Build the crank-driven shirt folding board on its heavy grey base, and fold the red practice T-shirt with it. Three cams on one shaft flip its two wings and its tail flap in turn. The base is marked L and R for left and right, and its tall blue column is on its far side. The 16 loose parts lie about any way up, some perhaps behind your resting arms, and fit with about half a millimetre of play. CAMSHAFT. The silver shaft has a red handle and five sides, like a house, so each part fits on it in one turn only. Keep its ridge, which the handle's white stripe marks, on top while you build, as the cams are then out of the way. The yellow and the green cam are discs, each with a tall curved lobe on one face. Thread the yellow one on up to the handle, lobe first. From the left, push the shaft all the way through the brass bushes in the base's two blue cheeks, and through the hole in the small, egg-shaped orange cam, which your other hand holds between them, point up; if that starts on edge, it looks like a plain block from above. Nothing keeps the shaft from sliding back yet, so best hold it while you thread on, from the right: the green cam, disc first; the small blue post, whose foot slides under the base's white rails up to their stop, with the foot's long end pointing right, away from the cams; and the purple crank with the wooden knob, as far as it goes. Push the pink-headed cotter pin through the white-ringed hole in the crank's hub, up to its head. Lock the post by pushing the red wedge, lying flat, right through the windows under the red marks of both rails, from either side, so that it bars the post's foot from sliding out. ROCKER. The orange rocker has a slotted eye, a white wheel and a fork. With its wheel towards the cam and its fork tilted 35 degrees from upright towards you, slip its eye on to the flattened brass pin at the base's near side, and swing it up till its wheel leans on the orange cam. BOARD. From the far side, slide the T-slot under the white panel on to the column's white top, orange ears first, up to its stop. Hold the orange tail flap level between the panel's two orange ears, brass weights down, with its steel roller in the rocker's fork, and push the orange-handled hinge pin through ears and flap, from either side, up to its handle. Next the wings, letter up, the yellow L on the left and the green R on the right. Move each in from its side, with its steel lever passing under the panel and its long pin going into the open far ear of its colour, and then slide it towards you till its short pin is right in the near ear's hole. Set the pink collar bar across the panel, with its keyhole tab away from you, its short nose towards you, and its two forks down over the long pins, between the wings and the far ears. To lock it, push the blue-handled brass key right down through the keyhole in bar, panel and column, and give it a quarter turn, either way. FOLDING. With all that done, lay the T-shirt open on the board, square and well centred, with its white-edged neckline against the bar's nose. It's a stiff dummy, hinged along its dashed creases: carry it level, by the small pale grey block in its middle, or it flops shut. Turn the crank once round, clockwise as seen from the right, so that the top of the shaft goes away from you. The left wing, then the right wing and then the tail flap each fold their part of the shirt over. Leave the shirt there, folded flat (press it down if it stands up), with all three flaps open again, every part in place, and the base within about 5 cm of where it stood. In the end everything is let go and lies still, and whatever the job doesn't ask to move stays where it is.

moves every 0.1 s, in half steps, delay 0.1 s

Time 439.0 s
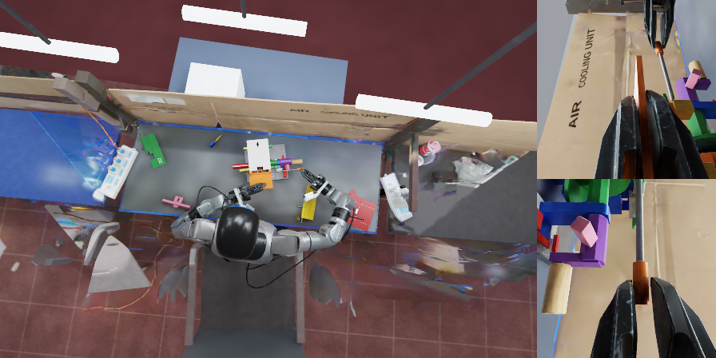C582 R530786303422502563498400501009e555767241 L496775287593501536500600499004e414787246

R498492501 L504496495
R498492501 L503496497
R498490499 L503496497
R498492499 L503496497
R499492502 L503496497
R499492502 L503496497
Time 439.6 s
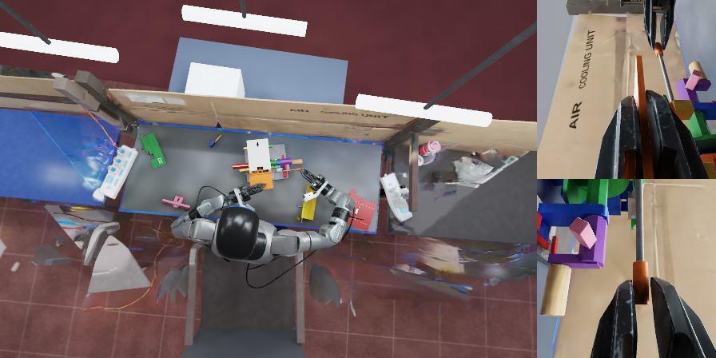C582 R530786303422502563498400501010e555767241 L497775286593500536500600499004e414787246

R499492502 L501498496
R499492502
R499492502
R499492502
R498496501 L500504506500498500496
R494500500 L501510513
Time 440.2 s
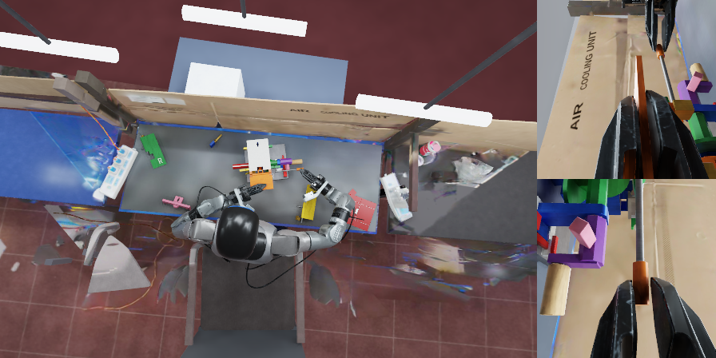C582 R530786303422502563498400501010e555767241 L497775286593500536500600499004e414787247

R492498500 L501516517
R494496500503498503491 L499518516
R496492501 L499512512
R495494503 L500510508502500501496
R496500501 L500510508
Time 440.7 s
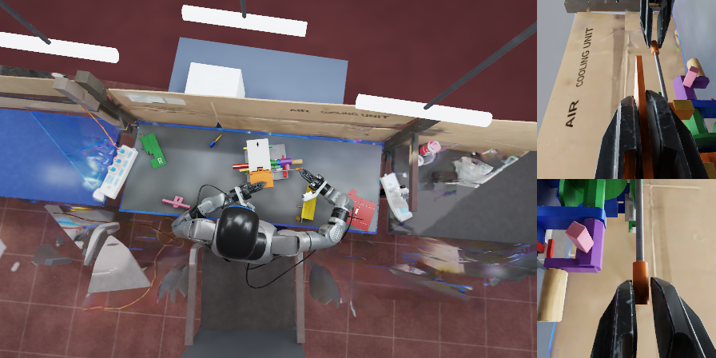C582 R529786303422500563500400499010e555768241 L497777289593500536500600500004e415787248

R496498501 L498512508
R496496501 L498510508
R496494501 L498510506
R496494501 L498512506
R496494501 L499510504
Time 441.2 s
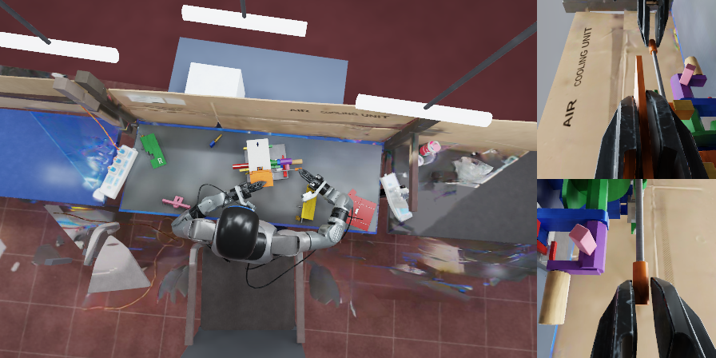C582 R528786303422501562499400500010e555768241 L497779290593499536500600500004e415787248

R498494501 L499508504
R499494502 L499504504
R499494502 L499504504
R499494502
R499494502
